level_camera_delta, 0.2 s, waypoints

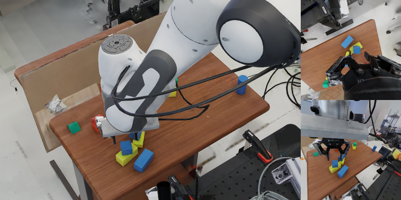R -70 1013 738, 1 100 0, -98 1 -21, 55. Camera 1095, 0 76 65, 100 0 0

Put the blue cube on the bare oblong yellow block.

R504463494499500501500
